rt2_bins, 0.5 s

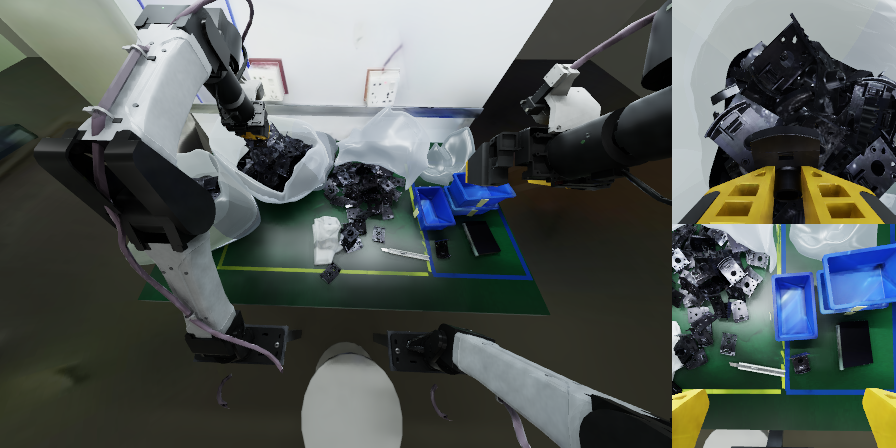R 272 -271 300, 46 2 -89, 1 -100 -2, 94. L 489 228 208, 37 1 -93, 1 -100 -1, 14. Camera 43 -1 536, 48 3 -88, 4 -100 -1

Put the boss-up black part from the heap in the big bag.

0 128 128 128 128 128 128 0 128 128 122 128 128 128 232
